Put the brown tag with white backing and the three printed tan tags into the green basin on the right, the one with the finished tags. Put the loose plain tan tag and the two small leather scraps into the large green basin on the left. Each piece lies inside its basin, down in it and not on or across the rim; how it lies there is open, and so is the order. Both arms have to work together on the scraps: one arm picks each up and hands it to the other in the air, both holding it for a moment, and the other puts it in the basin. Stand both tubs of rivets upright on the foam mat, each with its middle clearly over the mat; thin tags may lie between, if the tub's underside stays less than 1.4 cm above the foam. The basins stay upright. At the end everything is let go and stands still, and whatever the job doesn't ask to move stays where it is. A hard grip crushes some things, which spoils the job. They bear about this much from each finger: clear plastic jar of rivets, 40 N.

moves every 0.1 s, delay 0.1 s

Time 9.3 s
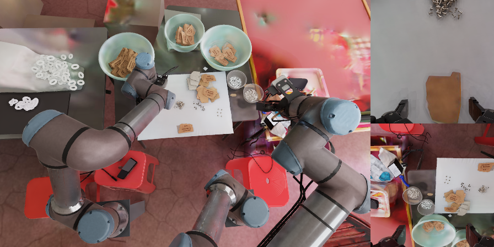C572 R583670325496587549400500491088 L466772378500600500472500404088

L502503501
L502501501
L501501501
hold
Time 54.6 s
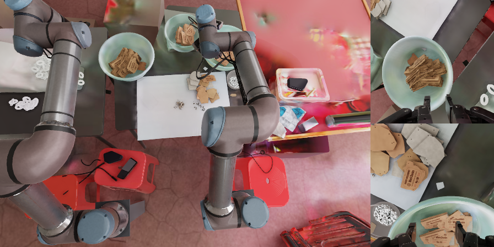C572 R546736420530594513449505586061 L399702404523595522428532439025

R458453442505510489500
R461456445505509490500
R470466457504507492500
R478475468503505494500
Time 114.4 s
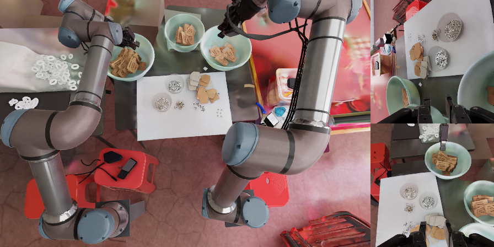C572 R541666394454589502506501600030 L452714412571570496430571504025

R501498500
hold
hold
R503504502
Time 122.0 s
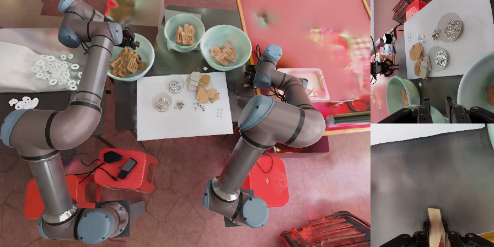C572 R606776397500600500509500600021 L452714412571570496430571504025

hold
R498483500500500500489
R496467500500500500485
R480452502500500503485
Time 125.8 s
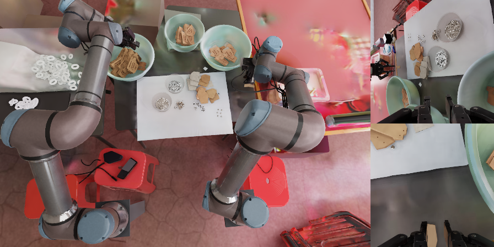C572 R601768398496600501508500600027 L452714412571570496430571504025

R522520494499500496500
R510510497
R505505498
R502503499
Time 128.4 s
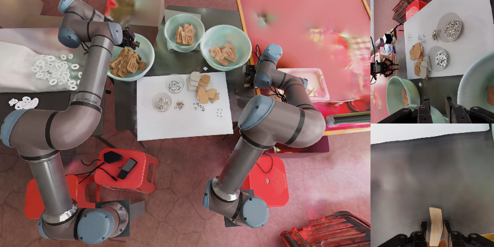C572 R606775396500600499504501600027 L452714412571570496430571504025

hold
hold
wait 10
R500500500500500500494
R500500500500500500494
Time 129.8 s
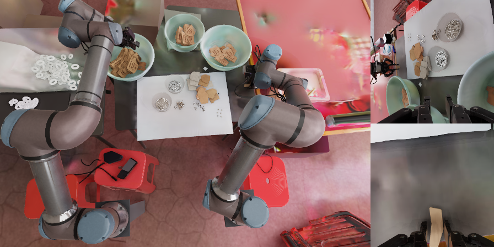C572 R606776396500600500504500600027 L452714412571570496430571504025

R500500500500500500494
hold
hold
hold
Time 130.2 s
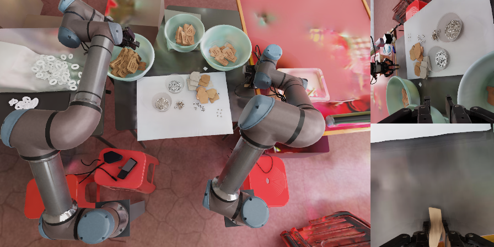C572 R606776396500600500504500600022 L452714412571570496430571504025

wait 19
R500500500500500500494
R500499500500500500494
R500499500500500500494
hold
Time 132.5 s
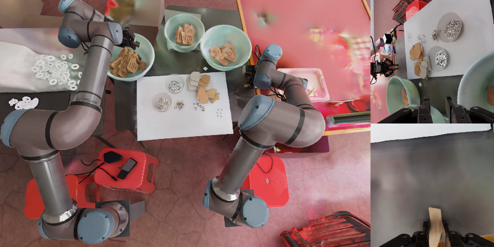C572 R606776396500600500504500600021 L452714412571570496430571504025

hold
R500498500
R500495500500500500495
R500493500
R500489500
R500484501
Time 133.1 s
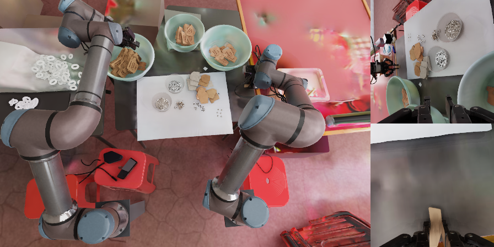C572 R606775396500600499504501600021 L452714412571570496430571504025

R501486502
R501489502
R501492502
R501495502
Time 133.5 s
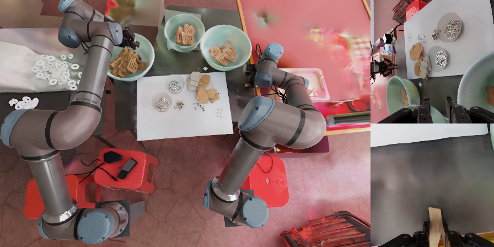C572 R606773396500600499504501600021 L452714412571570496430571504025

R501496502
R500497502
R500498501
hold
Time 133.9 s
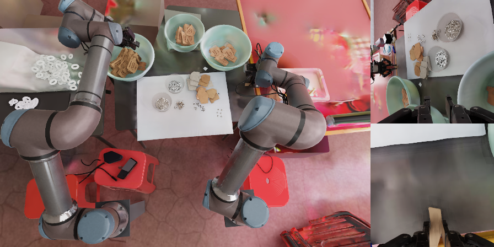C572 R606772396500600499504501600021 L452714412571570496430571504025

hold
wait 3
R492488497500500501490
R484475495500500503490
R465463490500500506490
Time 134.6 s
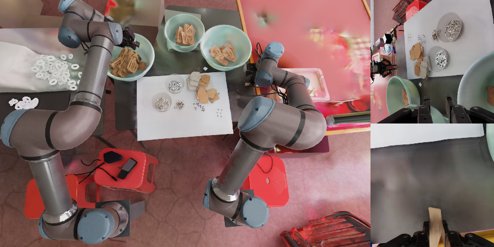C572 R606770396500600500504500600021 L452714412571570496430571504025

R448456485500500509490
R436452482500500512490
R428451480501501513490
R437458482500501511490
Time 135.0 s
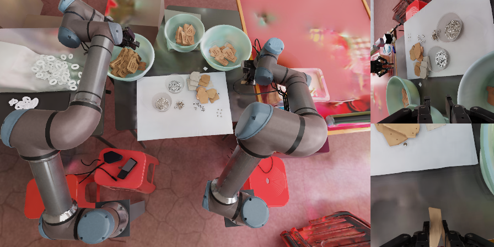C572 R593759393492600500504500600021 L452714412571570496430571504025

R447466484500501510490
R464478489500500506490
R478487492500500504490
R488493495
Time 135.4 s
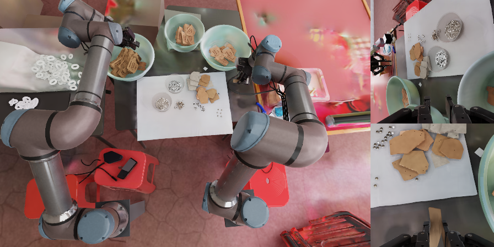C572 R581751390485599501504500600021 L452714412571570496430571504025

R494497497
R497499498
R498500499
hold
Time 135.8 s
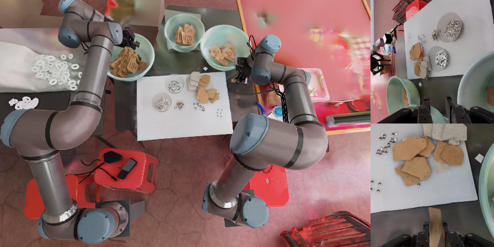C572 R580751389484599501504500600021 L452714412571570496430571504025

R486498508501500502490
R448491532504502508490
R391479560508503516490
R398480557507503515490
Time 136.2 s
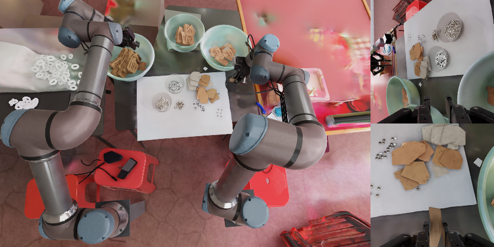C572 R573749393480598503505498600021 L452714412571570496430571504025

R343467571509503523490
R375473553506502519490
R404479538504501514490
R360468538503500521490
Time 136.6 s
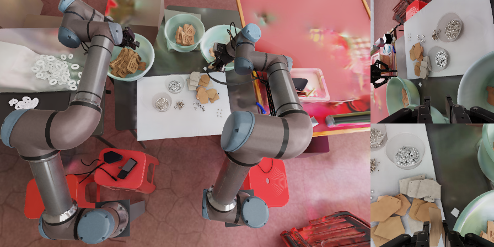C572 R541743408465593509508493599021 L452714412571570496430571504025

R389474528502500517490
R331459527501499526490
R364466518500499521490
R396474511500499516490
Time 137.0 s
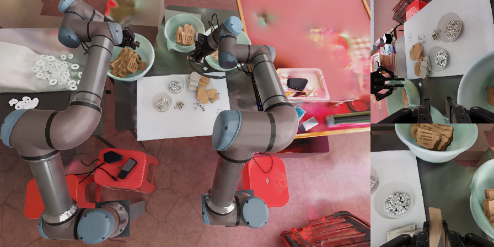C572 R509735415450586511509493599021 L452714412571570496430571504025

R370465501498497519490
R401474499498497515490
R376466491496496518490
R389469488495496517490
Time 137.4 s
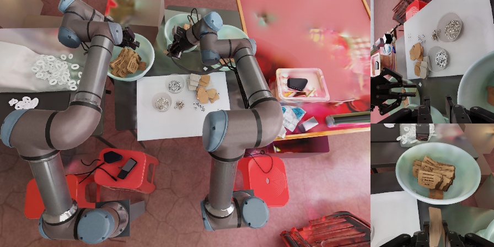C572 R482728415438578508508496600021 L452714412571570496430571504025

R415476489496497513490
R444484492497498508490
R469492496499499504490
R485496499
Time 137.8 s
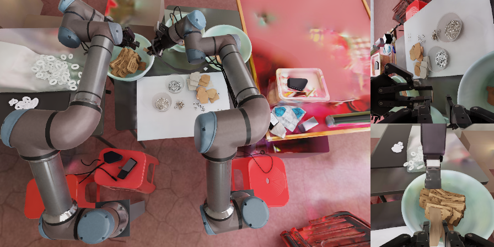C572 R462722412430571504506501600021 L452714412571570496430571504025

R493499501
R497500502
hold
hold
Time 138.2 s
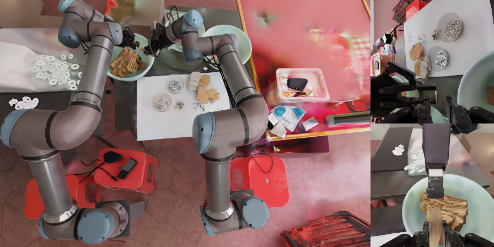C572 R460722412430571504506500600021 L452714412571570496430571504025

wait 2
L502502500
L504504500
L505505500
L506506500
L506506500
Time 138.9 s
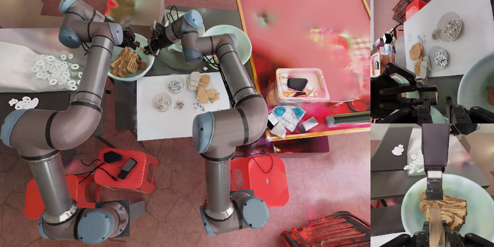C572 R461722413430571504506500600021 L453715412571570496430571504025

L506506500
L505506500
L504505500
L504505500
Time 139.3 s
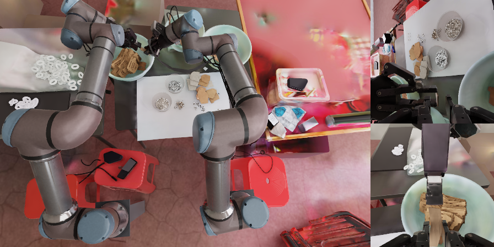C572 R461722413430571504506500600021 L454716413571570496430571504025

L504505500
L504505500
L504505500
L504504500
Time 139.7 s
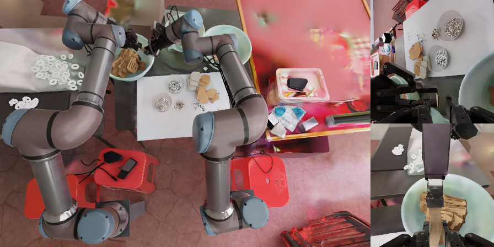C572 R461722412430571504506500600021 L455717413571570496430571504025

L503504499
L503504499
L503504499
L504504500
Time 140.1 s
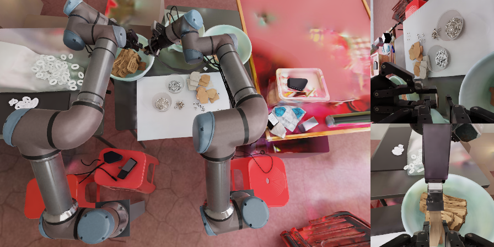C572 R461722412430571504506500600021 L455718412571570496430571504025

L504504500
L504504500
L503504500
L502503500500500500475
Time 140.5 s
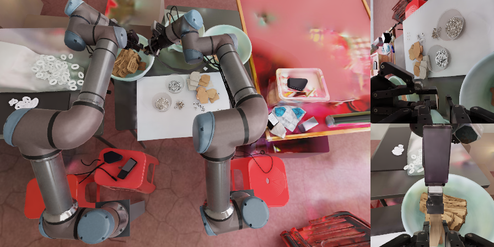C572 R461722412430571504506500600021 L456718413571570496430571504025

L502502500500500500475
L501502500500500500475
hold
L501501500500500500490
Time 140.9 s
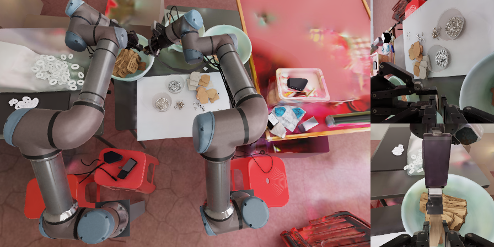C572 R461722412430571504506500600021 L456719413571570496430571504001

hold
hold
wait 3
R500499499500500501540
R500499499500500501540
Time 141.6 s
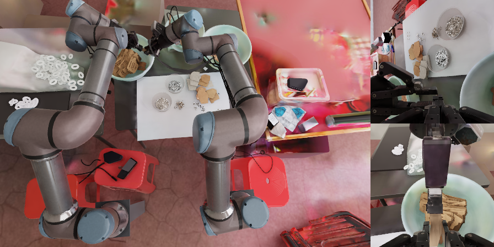C572 R461722413430571504506500600021 L456719413571570496430571504001

R500499499500500501540
R500499500500500500540
R509490499500500500540
R519482499500500500529
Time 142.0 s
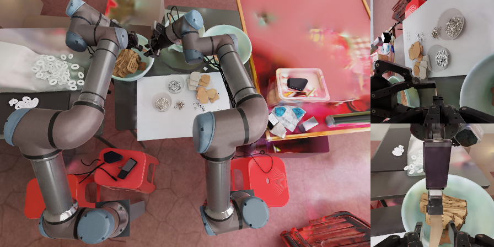C572 R461722412429571504506500600057 L457719413571570496430571504001

R533468498500500500513
R545456497500500500510
R552450497500500500507
R555446496
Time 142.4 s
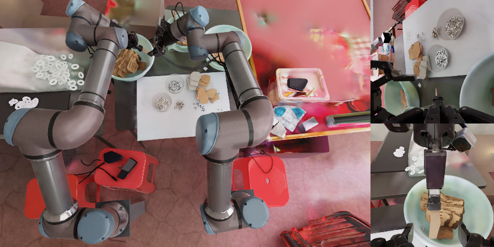C572 R469714412429571504506500600071 L457719412571570496430571504001

R548454497
R539461498
R526473499
R516484499
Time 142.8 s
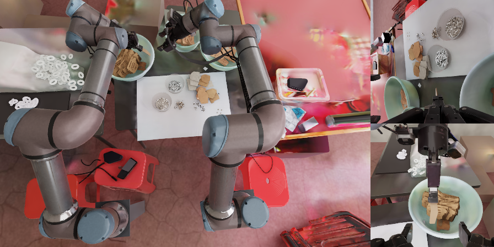C572 R480703411429571504506500600070 L457719412571570496430571504001

R508491500
R504495500
R502497500
R501498500
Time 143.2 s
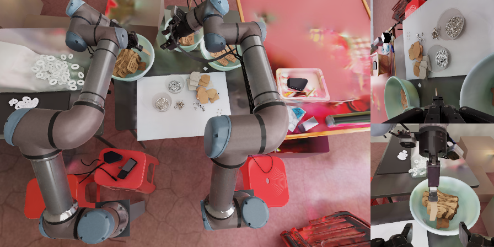C572 R482701411429571504506500600070 L457719413571570496430571504001

hold
hold
L497513505500500503499
L489546518499500511499
L479589533499500520499
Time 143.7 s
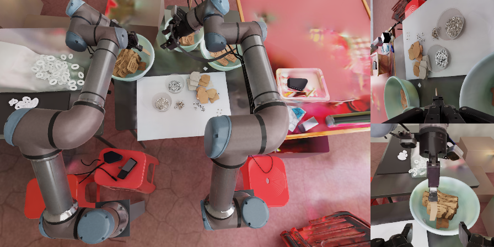C572 R482701411429571504506500600070 L456721413570571496429570504001

L469625544498500529499
L474608537498501525499
L470612537499501526499
L474592529499501521499
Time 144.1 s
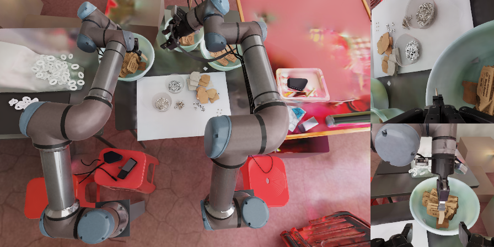C572 R482701411429571504506500600070 L449746423553584494416554503001

L481567520499500515499
L488543512499500510499
L494524506500500505499
L498512503
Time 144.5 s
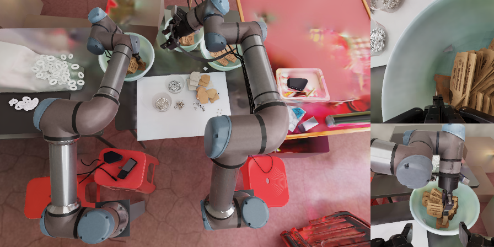C572 R482701411429571504506500600070 L445762427543590494410543503001

L500506501
L501503501
L501502500
hold
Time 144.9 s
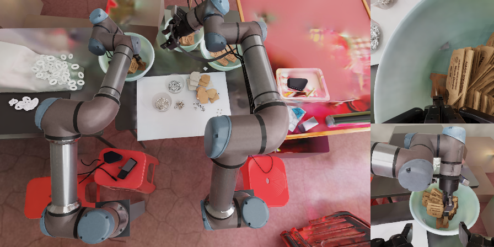C572 R482701411429571504506500600070 L444763428542591494409542503001

L501501499499500500524
L501501499499500500524
L501500499499500500524
L501500499499500500524
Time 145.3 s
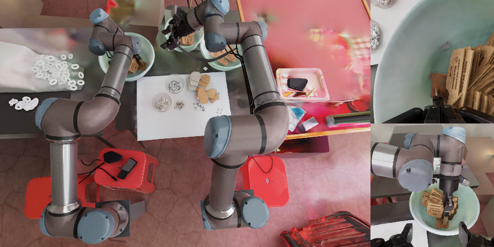C572 R482701411429571504506500600070 L445764427542591494409542503015

L493483501500500500510
L486469502
L478448501500500500540
L471430500501500500540
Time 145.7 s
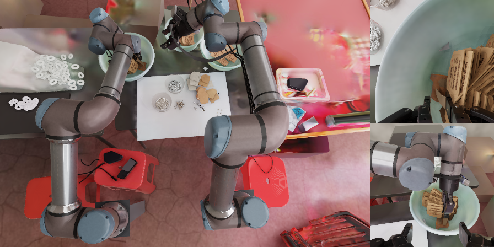C572 R482701411429571504506500600070 L443760428542591493409542503025

L472416493501500500540
L479432493501500500540
L482428486501500500530
L486426480501500500516
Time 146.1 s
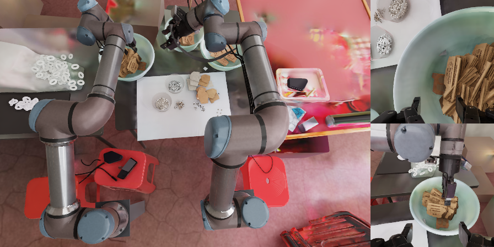C572 R482701411429571504506500600070 L437743426542591493409542503065

L488419474500500500505
L491426474500500500505
L493435476
L495454483
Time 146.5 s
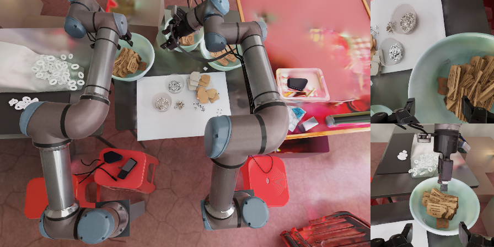C572 R482701411429571504506500600070 L435726421542591493409542503070

L496470489
L497482494
L498490497
L498493499
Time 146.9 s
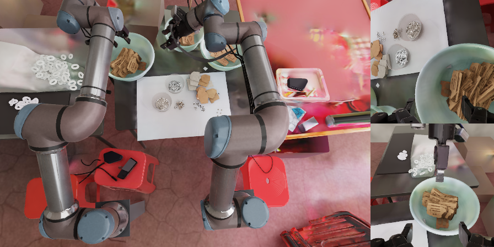C572 R482701411429571504506500600070 L434719418542591493409542503070

L499496500
L499498500
hold
hold
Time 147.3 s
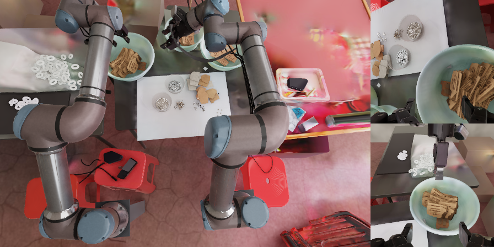C572 R482701411429571504506500600070 L434718418542591493409542503070

hold
L500502500
L500502500
hold
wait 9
